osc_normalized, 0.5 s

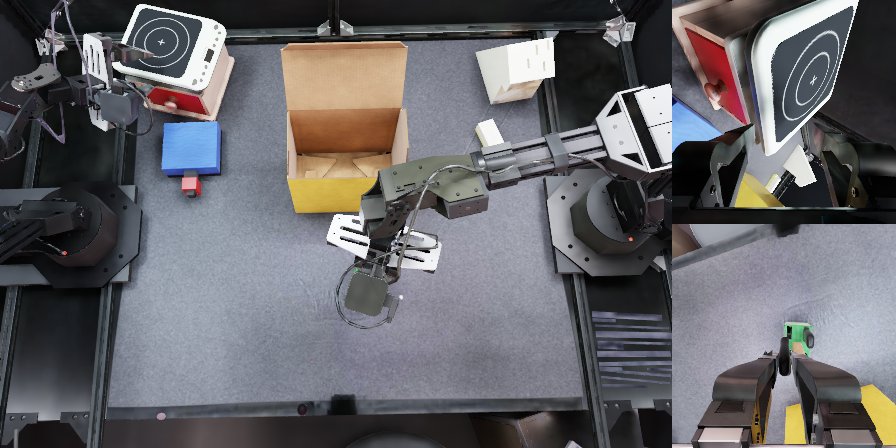R -119 -50 186, -25 4 -97, 30 95 -4, 9. L 255 333 161, 53 -61 -59, 63 -18 75, 52. Camera -285 9 1010, 29 0 -96, -2 -100 -1

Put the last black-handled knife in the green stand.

[-0.002, 0.002, -0.047, 0.000, 0.000, 0.000, 1.00, 0.000, 0.000, 0.000, 0.000, 0.000, 0.000, -0.97]
